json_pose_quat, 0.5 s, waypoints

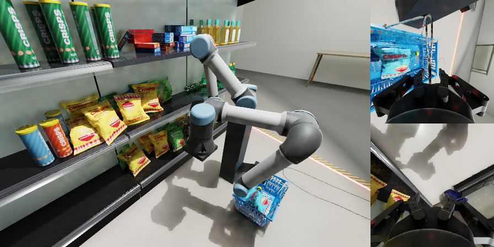R 203 138 545, -11 56 -82, -88 33 34, 70. L -296 -148 327, 0 -71 -70, 0 -70 71, 43. Camera -398 804 1207, 58 -63 -51, -74 -68 0
{"right": {"position": [0.203, 0.138, 0.545], "rotation": [0.106, -0.509, 0.808, 0.277], "gripper": 0.070}, "left": {"position": [-0.296, -0.148, 0.327], "rotation": [0.384, 0.923, 0.002, 0.001], "gripper": 0.043}}

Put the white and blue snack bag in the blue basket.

{"right": {"position": [0.204, 0.138, 0.545], "rotation": [0.107, -0.510, 0.807, 0.277]}, "left": {"position": [-0.295, -0.095, 0.388], "rotation": [0.384, 0.923, 0.001, 0.000]}}
